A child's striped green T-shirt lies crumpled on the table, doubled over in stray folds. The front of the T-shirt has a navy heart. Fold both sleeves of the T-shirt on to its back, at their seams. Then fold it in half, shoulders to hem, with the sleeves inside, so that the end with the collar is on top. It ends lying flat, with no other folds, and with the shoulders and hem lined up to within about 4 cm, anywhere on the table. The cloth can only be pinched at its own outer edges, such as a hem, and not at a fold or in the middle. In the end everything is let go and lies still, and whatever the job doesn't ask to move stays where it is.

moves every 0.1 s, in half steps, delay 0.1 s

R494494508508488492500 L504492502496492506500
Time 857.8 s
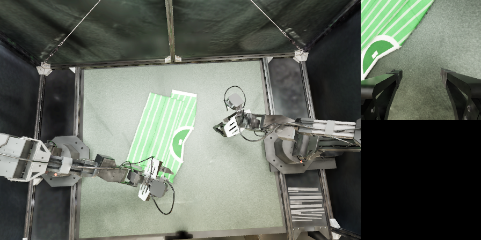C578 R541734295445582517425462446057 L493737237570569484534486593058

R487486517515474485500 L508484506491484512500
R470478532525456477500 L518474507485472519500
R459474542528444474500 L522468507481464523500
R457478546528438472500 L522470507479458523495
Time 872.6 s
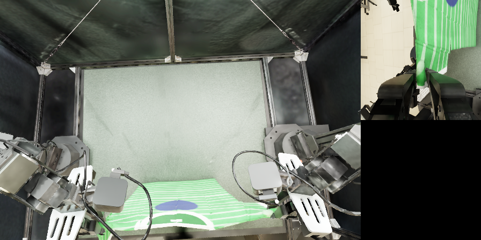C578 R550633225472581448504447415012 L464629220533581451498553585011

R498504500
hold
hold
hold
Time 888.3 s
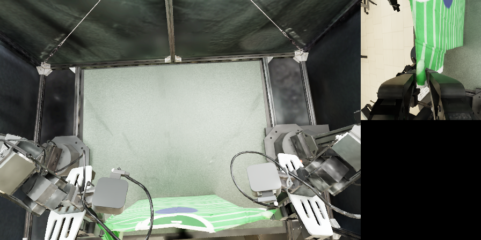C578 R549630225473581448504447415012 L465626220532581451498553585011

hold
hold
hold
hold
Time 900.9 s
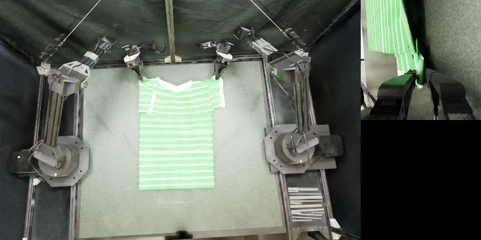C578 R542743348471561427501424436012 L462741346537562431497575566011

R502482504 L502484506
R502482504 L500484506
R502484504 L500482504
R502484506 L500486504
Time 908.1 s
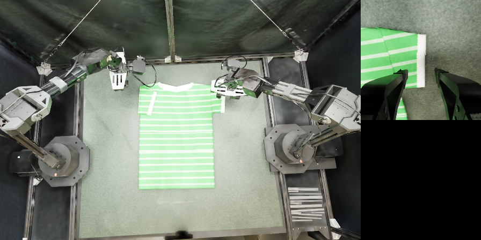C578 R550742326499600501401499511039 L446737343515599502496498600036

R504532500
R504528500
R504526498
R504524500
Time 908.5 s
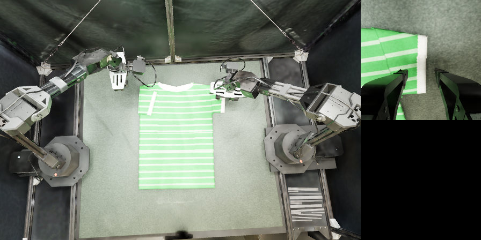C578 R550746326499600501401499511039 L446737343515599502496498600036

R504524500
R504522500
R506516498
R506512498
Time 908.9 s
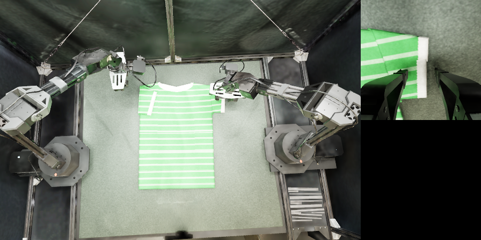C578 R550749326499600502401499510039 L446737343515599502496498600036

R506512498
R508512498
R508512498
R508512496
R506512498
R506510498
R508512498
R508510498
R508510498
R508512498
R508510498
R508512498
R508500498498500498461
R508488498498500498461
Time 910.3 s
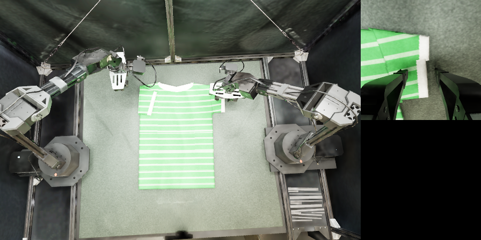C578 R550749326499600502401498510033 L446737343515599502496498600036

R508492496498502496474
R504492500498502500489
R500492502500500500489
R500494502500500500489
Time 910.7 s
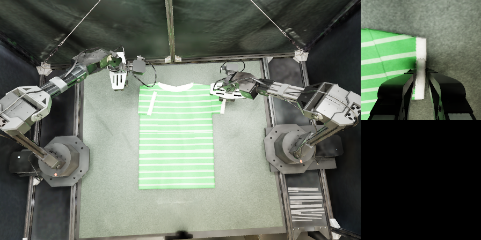C578 R551748325501600500401500511012 L446737343515599502496498600036

R498494504
R498492506
R498492506
R498494504
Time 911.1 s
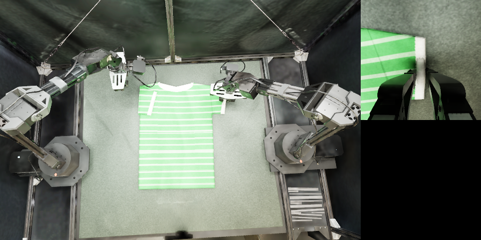C578 R551748325501600500401501511012 L446737343515599502496498600036

R496494506
R498496504
R498496504
R496496504
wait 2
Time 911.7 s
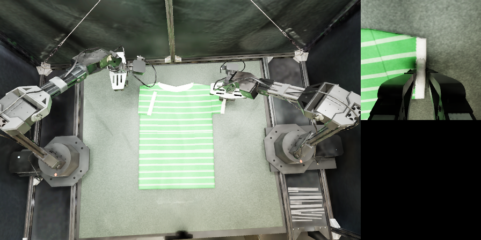C578 R551748325501600500401500511012 L446737343515599502496498600036

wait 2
R500486500500498498490
R498474500500496494490
R490452499499494488490
R482440497499490482490
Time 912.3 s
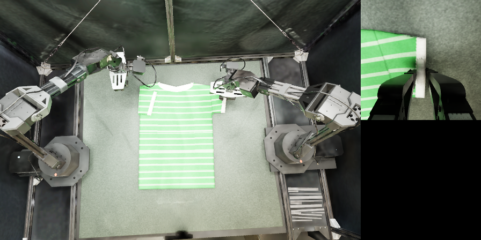C578 R551745326503600500401503510012 L446737343515599502496498600036

R470436494499488478490
R462438494499486478490
R454452491499482476490
R448464491500482474490
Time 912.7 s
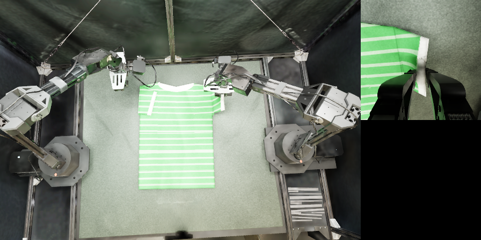C578 R546733326514599501401514503012 L446737343515599502496498600036

R440482490500482474490
R434496490499480478490
R434518490501480486490
R436534492500480494490
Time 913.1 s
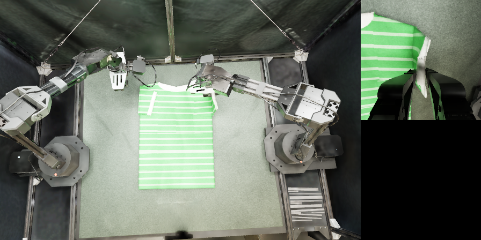C578 R535729325526596503404526492012 L446737343515599502496498600036

R448542493500482502490
R460542494498486508490
R472534496498490508490
R482528497498494506490
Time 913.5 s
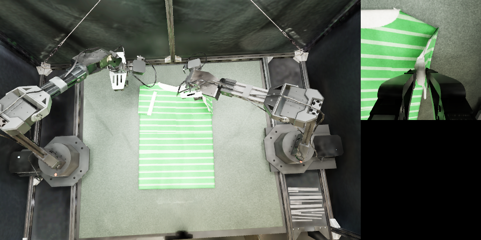C578 R527734324524597506405525483012 L446737343515599502496498600036

R490520495
R496518492
R498518494
R500518492
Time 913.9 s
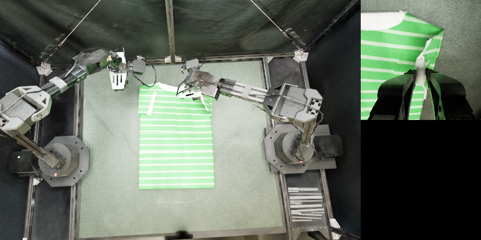C578 R525735325521598506404522481012 L446737343515599502496498600036

R500516492
R500516492
R500516492
R500516492
R500516492
R500514492
R500516492
R500516492
R500514492
R500514492
R500514492498498498529
R500514492498498498529
R502514492498498498522
R504506494500498498505
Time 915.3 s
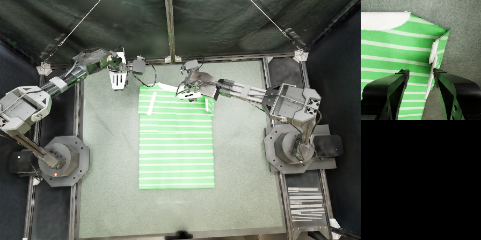C578 R524737324521598506404522480039 L446737343515599502496498600036

R504504496
R504502498
hold
R494486502497502514500
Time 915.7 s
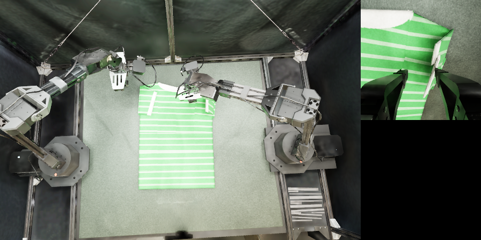C578 R525737323522598505405522480039 L446737343515599502496498600036

R482470501494502530500
R498442506494504542500
R521424515493508548500
R540446530496482536500 L500498500
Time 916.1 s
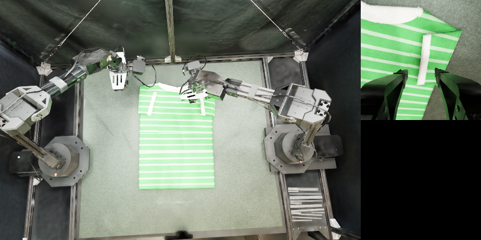C578 R525732322503600500402503478039 L446737343515599502496498600036

R546474543501454524500 L502500498
R545500547503436512500 L504498498502502500500
R541508547505432510500 L506498496
R539510548507430510500 L506500496
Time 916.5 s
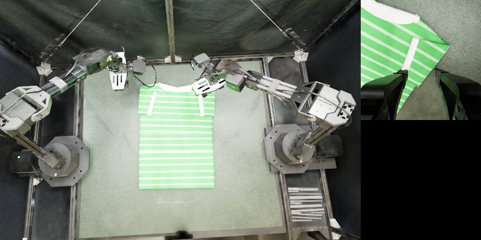C578 R533731329494600499418495443039 L446737343515599502497498600036

R537510548507432510500 L506498498
R537510548508432508500 L506498496500502500500
R539510548508432508500 L506498498
R539512548510432509500 L506498496
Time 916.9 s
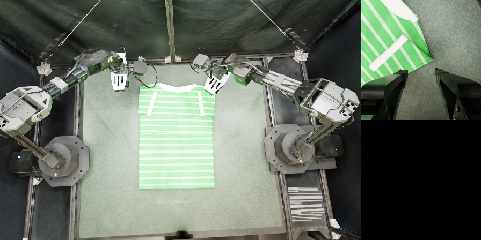C578 R539734335491600499449495414039 L447737343515599502497498600036

R539514548510432509500 L506498498
R532512542508444508500 L508498498502504500500
R528510534506454506500 L506498500
R521510525504470504500 L506498500
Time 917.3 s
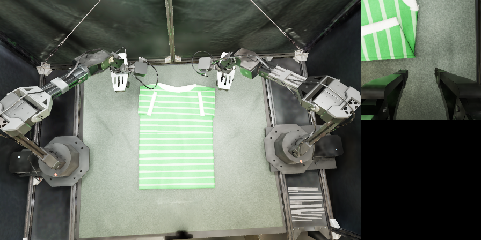C578 R545737343488599500494500400039 L448737342515599502498498600036

R515508517502480504500 L504498502
R507506510500490502500 L504498500
R506506504 L504498500
R504504504
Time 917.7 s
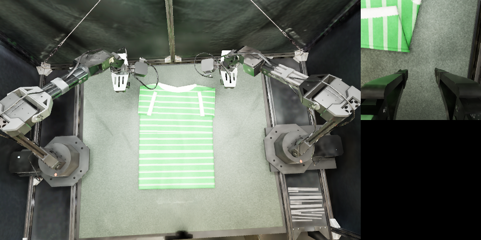C578 R547738345487599500504501400039 L448737342515599502499498600036

R502502504
R504502504
R504502504
R502500502 L502498502
R502500502
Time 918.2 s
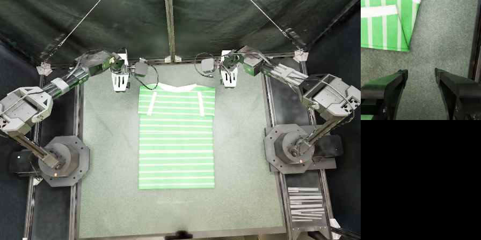C578 R547738345487599500503500400039 L448737342515599502499498600036

hold
hold
R490502495500502498500 L516502501500502502500
R479504489500504496500 L532506502
R461504482500506494500 L556514497498506506500
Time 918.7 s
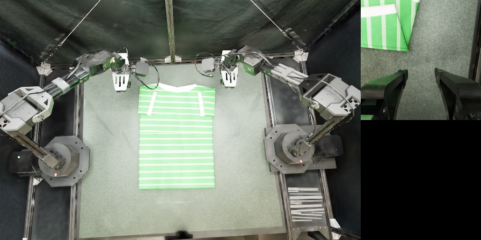C578 R548739345488599499501500400039 L450736342515599503500497600036

R443502475502506494500 L570518496500508508500
R441500474502502494500 L564518496499508510500
R449498479502502494500 L554516495500508508500
R463494490 L538510500500504506500
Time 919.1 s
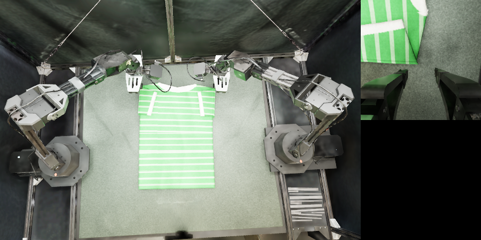C578 R541741341492600499497499400039 L461739342510599502504498600036

R470494494 L524508501
R480508497 L512518501
R484518501 L504526502
R488522499 L502528502
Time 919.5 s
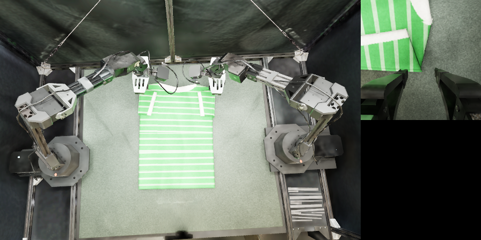C578 R538742339493600499497499400039 L465742341508600502506498600036

R490520497 L498528500
R494520496 L494526496
R494518494 L494524494
R496518494 L492524496
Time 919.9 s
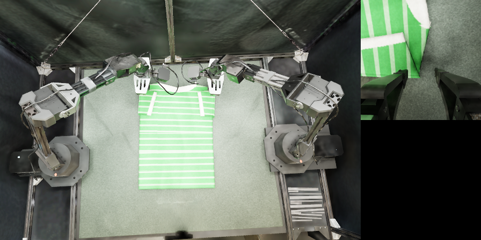C578 R537746340493600500496500400039 L466746342509600502505497600036

R496518494 L492524496
R496516494 L494522494
R496510494 L494518494
R496508494 L492512494
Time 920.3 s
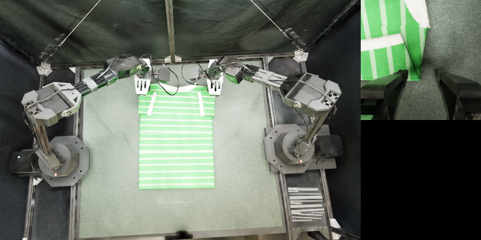C578 R536748340492600500496500400040 L466747342509600503505497600036

R498508492 L492512494
R498508492 L492512494
R498508492 L492512494
R498508492 L492512494
R498508492 L494510494
R496506492 L494508494
R499508490 L494508496
R499508490 L494508494
R498506492 L494508494
R499508490 L494510494
R499508490 L494508496
R499508490 L494508496
R499508490 L494508496
R499508490 L494508494
R498506492 L494508496
R498500492500500498460 L494500494498500502464
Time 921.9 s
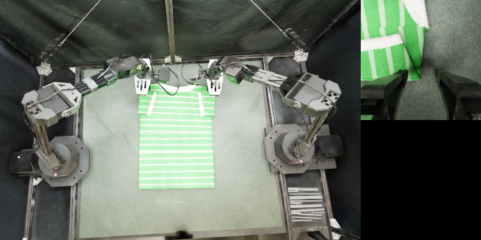C578 R536748340492600501496500400040 L466748342509600503505497600036

R498492492500500498460 L494492494498500502464
R500492494500500498475 L494494502500500502478
R502494496500500498481 L492494502498500502491
R500494498500500500482 L494496502500500500491
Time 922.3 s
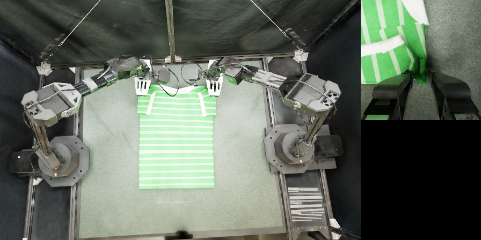C578 R536748339493600500496500400019 L466748341509600502506498600010

R498494498500500500482 L496496504500498500491
R498494498 L498494504
R500494498 L498494504
R496494500 L496496502
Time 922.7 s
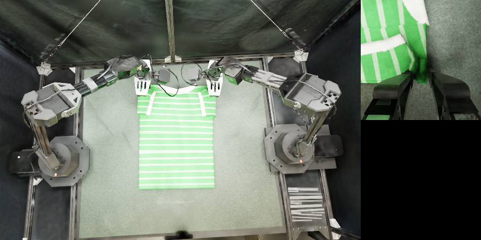C578 R536748339493600500496500400019 L466748341509600502506498600010

R498494500 L498496502
R496494500 L496496502
R496494500 L498496504
R496496500 L498496502
